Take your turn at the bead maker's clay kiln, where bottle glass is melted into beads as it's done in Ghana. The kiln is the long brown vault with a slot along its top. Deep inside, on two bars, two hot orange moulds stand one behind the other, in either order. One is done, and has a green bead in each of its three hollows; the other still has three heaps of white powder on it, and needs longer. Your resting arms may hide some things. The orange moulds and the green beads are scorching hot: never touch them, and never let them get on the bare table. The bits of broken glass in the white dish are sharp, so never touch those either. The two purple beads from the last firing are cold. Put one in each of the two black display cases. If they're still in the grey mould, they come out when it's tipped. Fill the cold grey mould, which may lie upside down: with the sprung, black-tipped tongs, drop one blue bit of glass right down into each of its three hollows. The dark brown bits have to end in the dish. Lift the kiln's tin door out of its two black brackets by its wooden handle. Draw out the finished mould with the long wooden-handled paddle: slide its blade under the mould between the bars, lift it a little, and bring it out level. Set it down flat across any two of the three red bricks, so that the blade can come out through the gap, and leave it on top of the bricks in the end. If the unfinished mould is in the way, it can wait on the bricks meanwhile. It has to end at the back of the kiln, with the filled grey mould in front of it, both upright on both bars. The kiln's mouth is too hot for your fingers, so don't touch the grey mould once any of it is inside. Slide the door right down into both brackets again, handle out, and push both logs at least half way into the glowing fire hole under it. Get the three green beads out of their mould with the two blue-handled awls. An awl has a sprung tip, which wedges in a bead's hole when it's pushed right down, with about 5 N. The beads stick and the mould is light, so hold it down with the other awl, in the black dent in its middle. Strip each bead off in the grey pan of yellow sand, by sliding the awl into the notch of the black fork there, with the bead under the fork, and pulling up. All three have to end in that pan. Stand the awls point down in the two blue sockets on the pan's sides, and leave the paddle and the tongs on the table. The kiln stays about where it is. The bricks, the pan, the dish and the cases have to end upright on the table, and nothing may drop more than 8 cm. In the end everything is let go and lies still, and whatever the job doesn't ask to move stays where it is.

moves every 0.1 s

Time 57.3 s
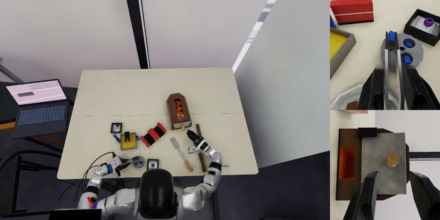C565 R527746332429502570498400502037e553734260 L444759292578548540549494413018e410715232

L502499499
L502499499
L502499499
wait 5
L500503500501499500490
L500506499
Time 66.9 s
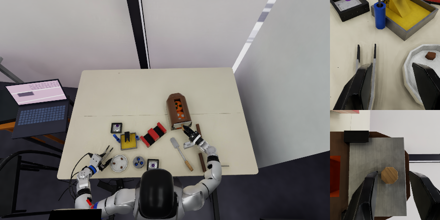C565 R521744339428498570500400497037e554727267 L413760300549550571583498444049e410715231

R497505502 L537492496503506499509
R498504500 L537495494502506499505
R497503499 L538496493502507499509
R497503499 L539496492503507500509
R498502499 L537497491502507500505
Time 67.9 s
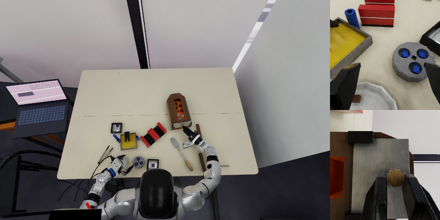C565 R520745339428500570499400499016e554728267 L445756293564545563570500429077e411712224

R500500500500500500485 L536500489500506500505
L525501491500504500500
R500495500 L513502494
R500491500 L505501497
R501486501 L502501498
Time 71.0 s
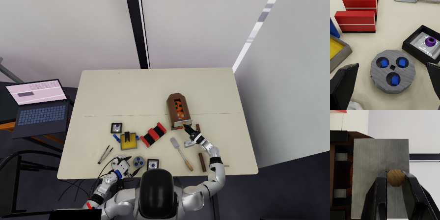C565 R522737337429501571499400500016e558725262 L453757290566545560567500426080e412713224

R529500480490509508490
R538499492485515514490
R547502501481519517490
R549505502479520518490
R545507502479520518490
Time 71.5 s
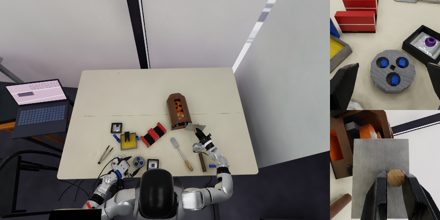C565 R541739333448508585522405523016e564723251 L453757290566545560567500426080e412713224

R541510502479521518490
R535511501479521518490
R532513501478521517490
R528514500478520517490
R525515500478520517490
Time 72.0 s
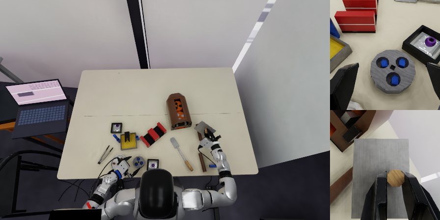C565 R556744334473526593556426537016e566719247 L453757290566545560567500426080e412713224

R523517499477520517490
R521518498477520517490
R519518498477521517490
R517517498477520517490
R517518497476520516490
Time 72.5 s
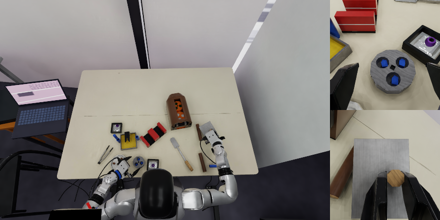C565 R565750334491550586584457533016e566717250 L453757290566545560567500426080e412713224

R518519496476520516490
R520522494475521516490
R519526492475521517490
R518529492476519516490
R518531491477518514490
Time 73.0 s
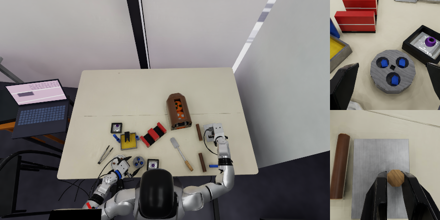C565 R571756335498573569598489514016e564716261 L453757290566545560567500426080e412713224

R515530491482513509490
R513529491487509505490
R509520492492505501490
R505510495496502499490
R503504497
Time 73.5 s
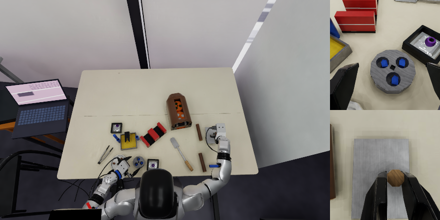C565 R574764332499581559600499503016e561716267 L453757290566545560567500426080e412713224

R502503498
R501503498
R501503498
R501502499
hold
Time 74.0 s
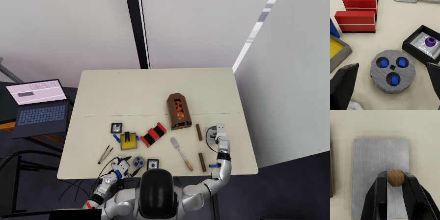C565 R575764332500581558600498504016e561716267 L453757290566545560567500426080e412713224

hold
R500503500
R500506500
R500506500
R501507500
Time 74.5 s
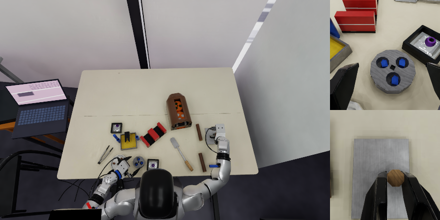C565 R575766332499581558600498504016e560717267 L453757290566545560567500426080e412713224

R501507500
R501507499
R501508499
R500500500500500500490
hold
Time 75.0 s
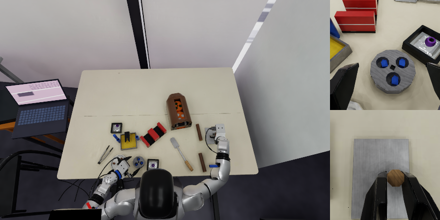C565 R575767333499581559600498504016e560717267 L453757290566545560567500426080e412713224

hold
hold
hold
R501501499500500500521
R501501499500500500521
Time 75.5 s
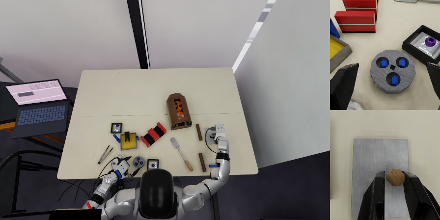C565 R574767333499581559600498505020e560717267 L453757290566545560567500426080e412713224

R501500500500500500515
hold
hold
hold
hold
R499486489
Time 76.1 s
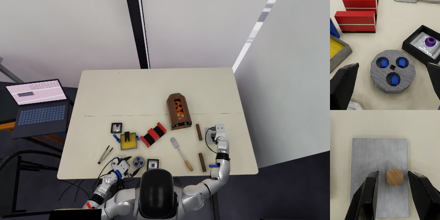C565 R575766332500581559600497504035e560717265 L453757290566545560567500426080e412713224

R497473478501499501500
R480474470508495504500
R463481471514491507500
R453483475521489508500
R453478482525489508500
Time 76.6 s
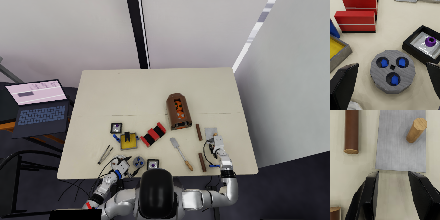C565 R566763315491575566599501513035e566718244 L453757290566545560567500426080e412713224

R452479480528488508500
R452483475528487508500
R454482470528487505500
R454481466526486504500
R458481462521485503500
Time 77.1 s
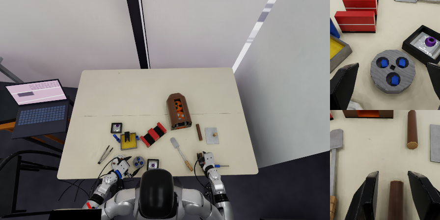C565 R545759301470545584595505531035e559723220 L453757290566545560567500426080e412713224

R460483459517485503500
R464495467513487502500
R466507475510488502500
R473513481506490501500
R479515483503492501500
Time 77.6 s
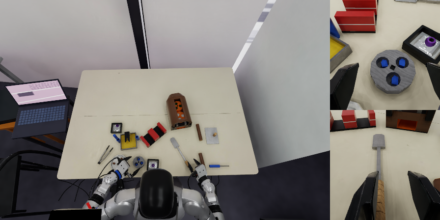C565 R531759291454529584588499548035e552724211 L453757290566545560567500426080e412713224

R487509488501496501500
R493506492
R497503494
R498503494
R498502495
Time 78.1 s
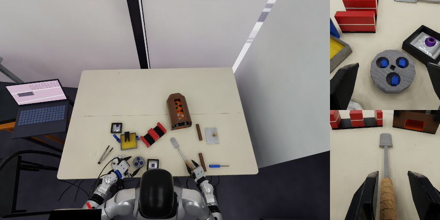C565 R529760290452528583586498550035e550725210 L453757290566545560567500426080e412713224

R498503495
R499502496
R499501498
hold
hold
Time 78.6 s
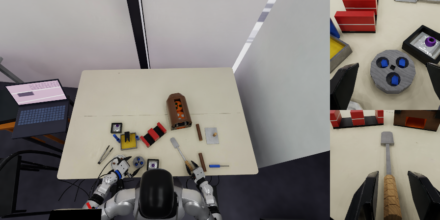C565 R528760289452528583587500550035e550724210 L453757290566545560567500426080e412713224

hold
hold
R499505499499500499500
R498509499498500499500
R498512499497500498500
R499509500497500499500
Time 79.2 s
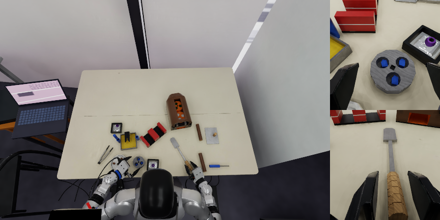C565 R527763288452530582586500551035e549725210 L453757290566545560567500426080e412713224

R500509500
R500509501
R500510501
R500509501
R500507501
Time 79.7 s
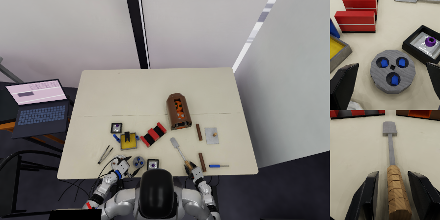C565 R527766289452532582587500550035e549727211 L453757290566545560567500426080e412713224

R500504501
hold
hold
hold
R500499501501500500465
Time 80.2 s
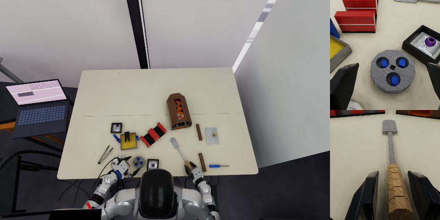C565 R527767289452532582587500550035e549728211 L453757290566545560567500426080e412713224

R500500500500500500465
R500500500500500500480
R500500500500500499484
R500500500500500499484
R500500500500500500484
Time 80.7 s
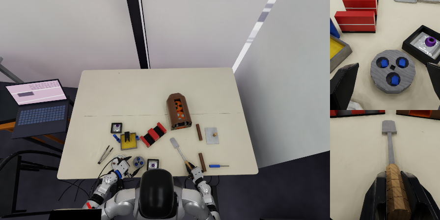C565 R527767289452531582586500550017e549727211 L453757290566545560567500426080e412713224

hold
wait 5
R502492500
R503483501499501500490
R511474509499505501490
R517469518501509502490
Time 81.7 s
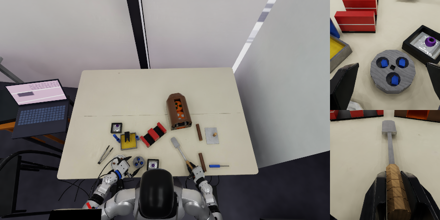C565 R529762290454534582587501548017e551724211 L453757290566545560567500426080e412713224

R521469523502510501490
R522471523503509500490
R519477519503507500490
R515480516503506500490
R509487510502503500490
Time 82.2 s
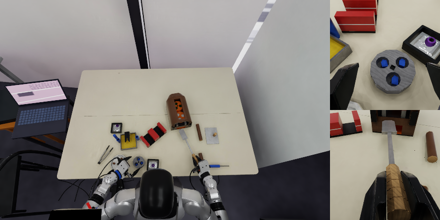C565 R537753297463533587592500539017e555722213 L453757290566545560567500426080e412713224

R505491506
R503495503
R502495503
R502496503
R502496503
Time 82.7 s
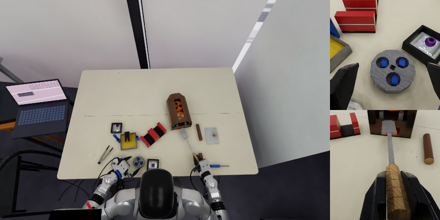C565 R537752298464532587592500538017e555721213 L453757290566545560567500426080e412713224

R501497502
R501498501
hold
hold
hold
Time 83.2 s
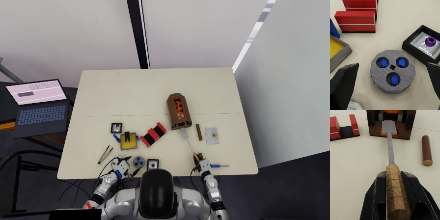C565 R538752298464531588593500538017e556722214 L453757290566545560567500426080e412713224

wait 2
R500501503
R499501506501501500490
R499503507
R499506506
R498506505498502500490
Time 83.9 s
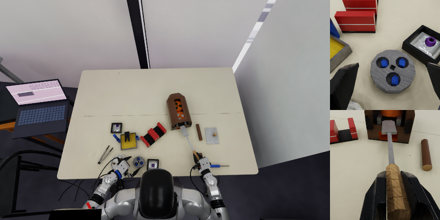C565 R538752301465529589593499537017e556724216 L453757290566545560567500426080e412713224

R496504505498503500490
R494503505499503500490
R493502504500502500490
R493503503499502500490
R492503503499502500490
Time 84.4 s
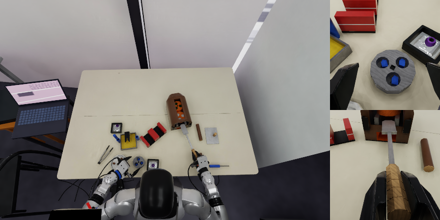C565 R536752303468530590594500533017e556726218 L453757290566545560567500426080e412713224

R491502503500502500490
R491502503500502500490
R493502502
R495501501
R497501499
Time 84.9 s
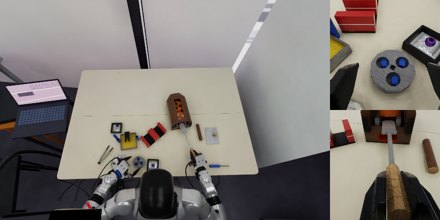C565 R534753305470530591595501531017e555728219 L453757290566545560567500426080e412713224

R498500499
R498500500
hold
hold
hold
hold
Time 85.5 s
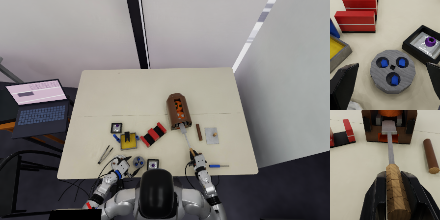C565 R533753305470530591595500531017e555728219 L453757290566545560567500426080e412713224

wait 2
R497501504500504499490
R494503508499507498490
R489503511499507499490
R488504512498506499490
R488503514498505500490
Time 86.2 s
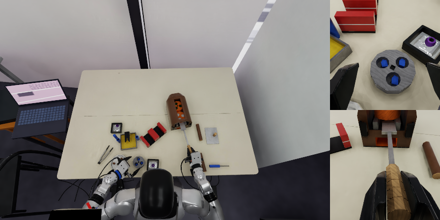C565 R530753310478530593597499523017e553733224 L453757290566545560567500426080e412713224

R488502516498505500490
R489502517498503500490
R490503517498502500490
R494505510
R495504509
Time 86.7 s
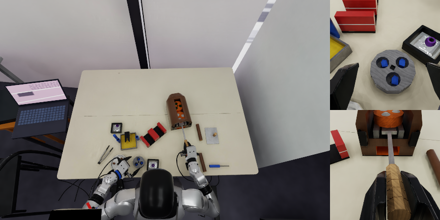C565 R526752317483530594598498519017e551738233 L453757290566545560567500426080e412713224

R496500510
R496499509
R498501503
R499502501
R499496501
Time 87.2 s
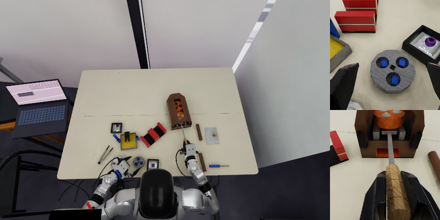C565 R525752319483532593598499518017e551739236 L453757290566545560567500426080e412713224

R499491500
R499487500
R499484501502500501490
R499489502
R500493502e505496503
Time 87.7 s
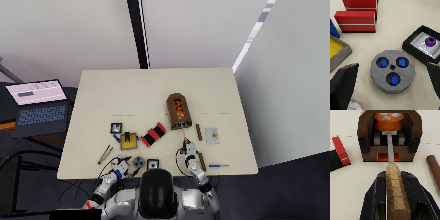C565 R525749319483532593598499518017e552739237 L453757290566545560567500426080e412713224

R500495502e505496503
R499496501
R498497501
R499497502
R499498501
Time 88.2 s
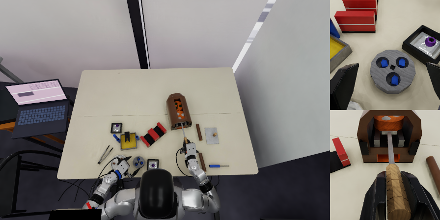C565 R525748320483531594598499518017e553738237 L453757290566545560567500426080e412713224

hold
hold
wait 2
R502499493500499501490
R504498485
R505497479
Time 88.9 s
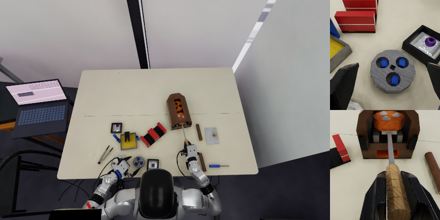C565 R526749316483532593598500518017e554736234 L453757290566545560567500426080e412713224

R504494480502498501490
R504494482503497501490
R506493483503497500490
R507493485503496500490e508481480
R507494486503495499490e509479482
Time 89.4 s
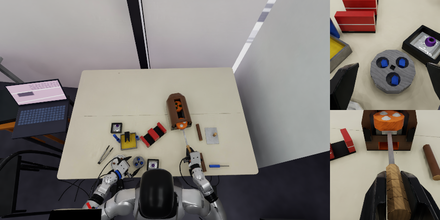C565 R529748307478531592597501523017e556730223 L453757290566545560567500426080e412713224

R507494488503495500490
R509496489502496500490
R510496490501496499490
R510497490501495499490
R510498490501495499490
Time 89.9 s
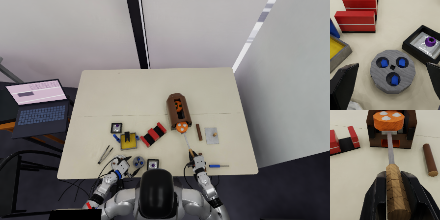C565 R532747302471530591595502530017e557723217 L453757290566545560567500426080e412713224

R511498490501495500490
R507499488501494499490
R503501485502493498490e501484490
R492504481501491498490e499486490
R484507478500489498490
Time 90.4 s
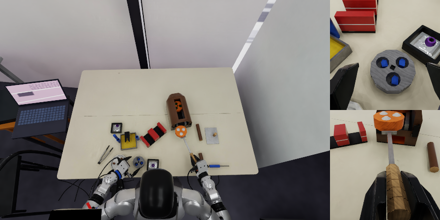C565 R532748295462530587592500540017e557717213 L453757290566545560567500426080e412713224

R476508481499488499490
R473509485499488500490
R474508496499488500490
R478506503499489500490
R487507503497493500490
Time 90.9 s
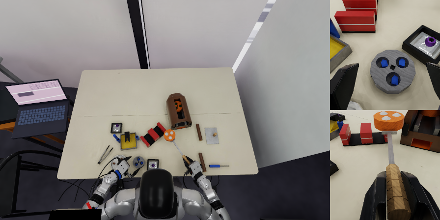C565 R521749294447528580583499556017e558719215 L453757290566545560567500426080e412713224

R493510502496495500490
R495509504497495500490
R495508506497495500490e507503515
R497508502497497500490e505499510
R498507501497498501490
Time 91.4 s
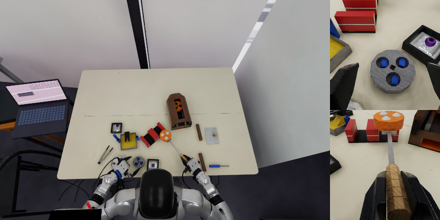C565 R519751297441530575578499562017e560721221 L453757290566545560567500426080e412713224

R499505503498498501490
R498504505499497501490
R498505505498497500490
R499506503498498500490
R500506500
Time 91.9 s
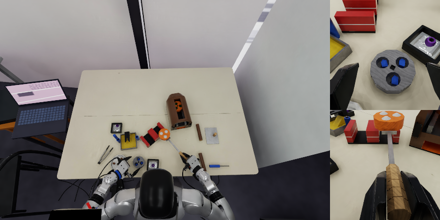C565 R518752299438530573576499565017e561723224 L453757290566545560567500426080e412713224

R500505498
R500503499
R500502499
R501502499
R501502499
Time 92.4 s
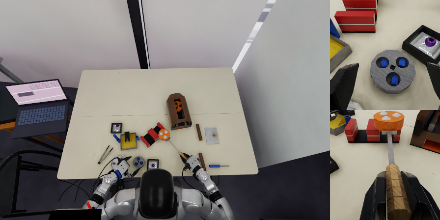C565 R518752299438530572576499565017e561723225 L453757290566545560567500426080e412713224

R501502499
hold
hold
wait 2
R495501506
R491502511499500500490
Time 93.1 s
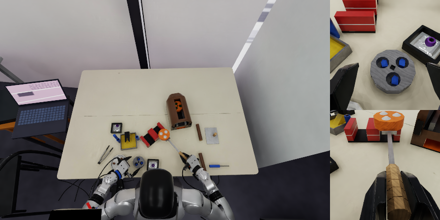C565 R517752300438530572576499566017e561724226 L453757290566545560567500426080e412713224

R486502514
R486503513
R485502513
R484501513498499500490
R485500513
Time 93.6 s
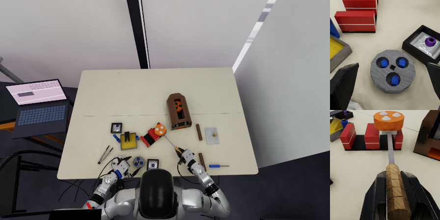C565 R511752308437531572575500566017e560729234 L453757290566545560567500426080e412713224

R487501511
R492502507
R496502503500499500490
R498501501
R499502501
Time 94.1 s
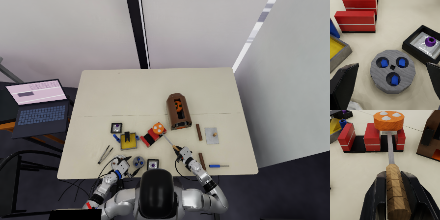C565 R508754310437532571575502566017e559731237 L453757290566545560567500426080e412713224

R498504501
R499506502
R499507501
R499505501
R499504501
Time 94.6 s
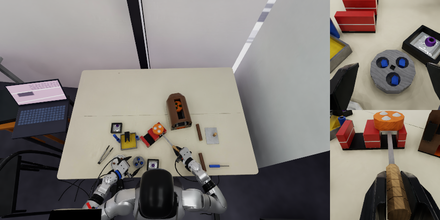C565 R508756310437532571575502566017e558733237 L453757290566545560567500426080e412713224

R499505501
R499506501
R499504500
hold
hold
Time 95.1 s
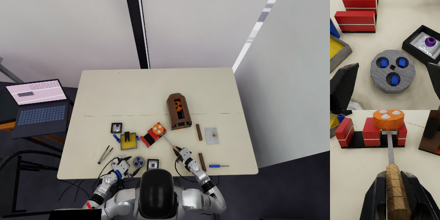C565 R508758310437531571575502566017e557733237 L453757290566545560567500426080e412713224

hold
hold
hold
hold
hold
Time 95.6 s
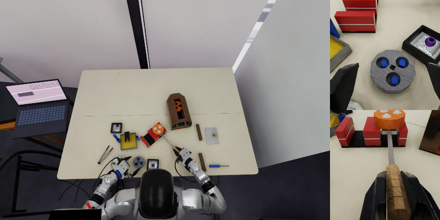C565 R508758310437531571575501566017e557733236 L453757290566545560567500426080e412713224

R506500493
R512502486502499500490
R518501481
R519497481
R520497481
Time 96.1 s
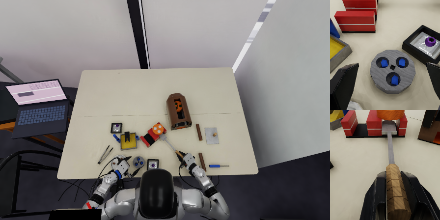C565 R514760302436531571574501567017e559729229 L453757290566545560567500426080e412713224

R520497481
R523495483501502501490
R525494483501504500490
R529489489500507500490
R532485494500510501490
